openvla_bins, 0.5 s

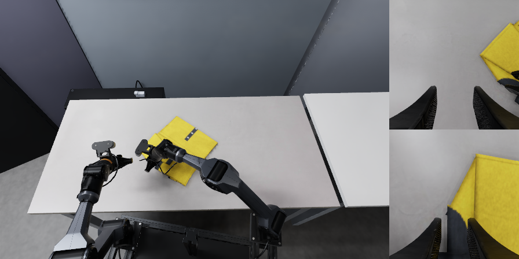R -213 145 1067, -43 32 84, 40 -77 50, 26. L -334 126 922, -9 -9 99, 99 -13 8, 36. Camera 1013, -1 -54 -84

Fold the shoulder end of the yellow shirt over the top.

128 134 138 128 128 128 66 128 128 128 128 128 128 93
